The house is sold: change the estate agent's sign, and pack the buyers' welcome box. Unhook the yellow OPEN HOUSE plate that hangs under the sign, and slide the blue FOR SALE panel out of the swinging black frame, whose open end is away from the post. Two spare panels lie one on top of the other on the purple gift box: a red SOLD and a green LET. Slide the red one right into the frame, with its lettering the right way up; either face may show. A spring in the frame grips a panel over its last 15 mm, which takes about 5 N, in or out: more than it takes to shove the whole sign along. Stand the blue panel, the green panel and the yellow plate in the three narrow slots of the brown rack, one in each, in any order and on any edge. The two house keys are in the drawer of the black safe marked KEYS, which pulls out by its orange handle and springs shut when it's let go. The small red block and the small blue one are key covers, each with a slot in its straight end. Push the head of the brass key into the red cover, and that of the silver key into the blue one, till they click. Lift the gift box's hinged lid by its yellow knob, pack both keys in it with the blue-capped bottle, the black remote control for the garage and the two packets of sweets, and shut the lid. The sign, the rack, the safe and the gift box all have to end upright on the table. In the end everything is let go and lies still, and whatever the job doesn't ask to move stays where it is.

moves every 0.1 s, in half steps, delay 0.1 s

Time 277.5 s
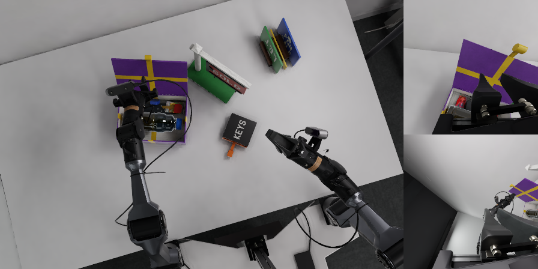C583 R538769284418467546477594526020 L443812331498556583597481515037

L537438531534524528500
L544432529534522528500
L549428526535522531500
L535448516524514519500
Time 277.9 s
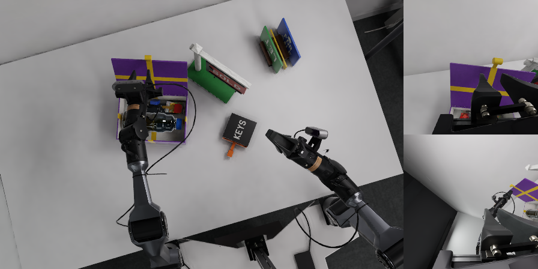C583 R538769284418467546477594526020 L449803336503541591600496499037

L518470509514506508500
L507486504506502500500
L505492504
L503494503
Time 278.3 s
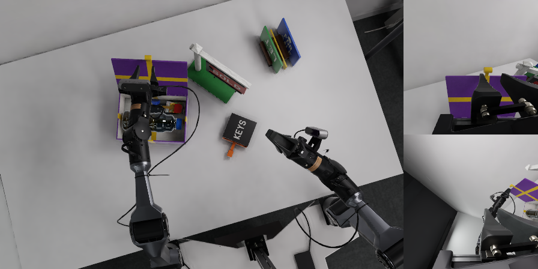C583 R538769284418467546477594526020 L451800337504537593600501495037

L503496503
L501496502
hold
hold
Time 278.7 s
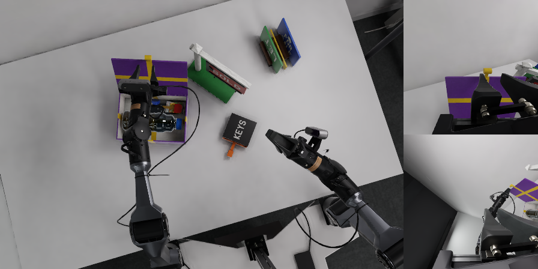C583 R538769284418467546477594526020 L451799337504536593600500495037

hold
hold
L504506516
L504512528
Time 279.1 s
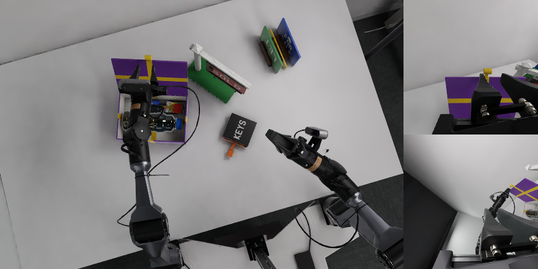C583 R538769284418467546477594526020 L451799337504535593600500495037

L504516537
L502516530
L501514525
L500508523
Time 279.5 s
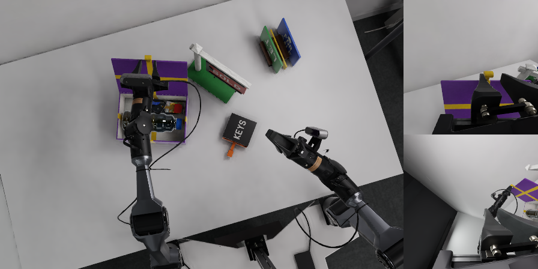C583 R538769284418467546477594526020 L452801341505535593600500495037

L498508520
L498508520
L500510521
L501510519500500500500
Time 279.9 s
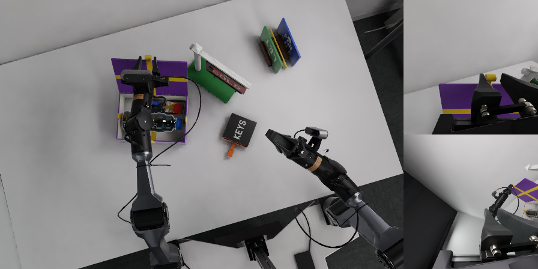C583 R538769284418467546477594526020 L452802345504535594600500496037

L502510515
L502508509499500502495
L500504506500500500495
L499502504
